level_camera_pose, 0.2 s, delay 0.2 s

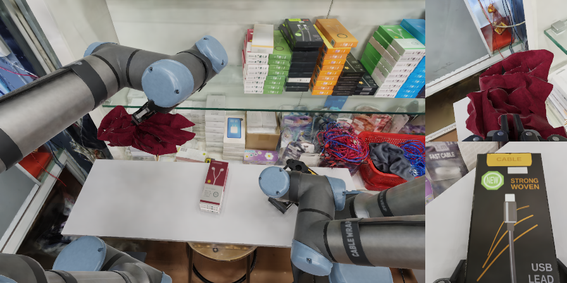R 263 750 403, 39 85 35, 66 0 -75, 88. L -223 446 471, -71 70 10, 38 26 89, 10. Camera 773, -1 75 66, 100 2 0
R566688351539585535566500425088 L444611368429570510538526589010

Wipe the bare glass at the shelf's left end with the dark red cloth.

L443613355428568510537526589000
